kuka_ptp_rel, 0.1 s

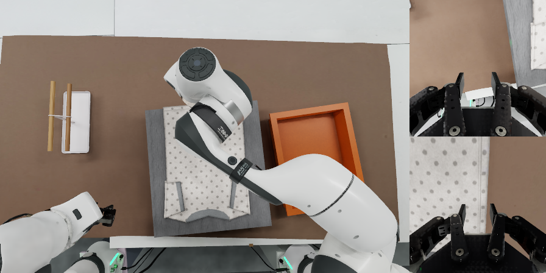R joints 12 42 35 -66 -22 103 -50, 598 18 146, -1 2 -100, 99 10 -1, 44. L joints -20 -47 -9 -149 -9 103 -9, 282 280 236, 0 -4 -100, -16 -99 4, 44. Camera 433 -1 884, 9 -1 -100, 1 -100 1

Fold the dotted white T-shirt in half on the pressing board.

R: PTP_REL {A1 -0.06, A2 0.09, A3 -0.03, A4 -0.18, A5 0.04, A6 0.20, A7 0.17}
L: PTP_REL {A1 -0.13, A2 0.01, A3 0.06, A4 0.00, A5 0.15, A6 -0.04, A7 -0.16}
L: GRIP(43.6)
